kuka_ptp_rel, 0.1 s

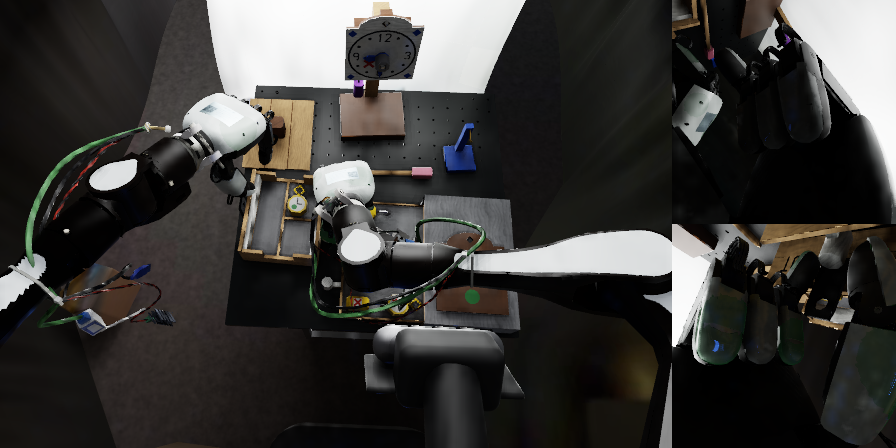R joints -20 -104 64 -79 -67 33, 406 106 45, -3 50 -87, -100 -2 2, 25, tips 41 96 68, 43 49 76, 23 76 1, 39 72 -12, 53 71 -25. L joints 20 -35 55 71 -7 -18, 439 226 151, -16 -59 -79, 93 -35 8, 35, tips 33 -103 76, 36 -46 84, 15 -76 10, 30 -76 -4, 44 -76 -15. Camera 114 81 784, 36 2 -93, 6 -100 0

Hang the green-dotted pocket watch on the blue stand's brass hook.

R: PTP_REL {A1 1.22, A2 3.63, A3 -3.26, A4 0.38, A5 0.12, A6 -1.02}
R: GRIP(31.9)
L: PTP_REL {A1 3.28, A2 -5.18, A3 5.74, A4 -2.25, A5 -6.12, A6 0.89}
L: GRIP(47.4)
L: SET_thumb({thumb_x -0.1, thumb_y -1.0, thumb_z 0.2})
L: SET_index({index_x 0.0, index_y 1.0, index_z 0.3})
